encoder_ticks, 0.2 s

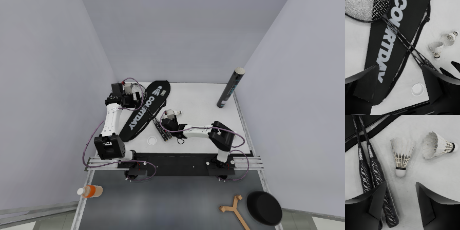R joints 61 106 63 -1 36 28, 277 55 68, 78 25 -57, 35 -94 6, 56. L joints 7 83 76 -44 20 1, 360 294 209, 64 -25 -72, -12 -97 23, 86. Camera -172 45 965, 51 -2 -86, 0 -100 2
2739,3254,2761,2038,2454,2361,56,2129,2990,2910,1547,2277,2063,86

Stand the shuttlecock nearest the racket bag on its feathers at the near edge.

2732,3317,2771,2149,2527,2388,56,2129,2990,2910,1547,2277,2063,86
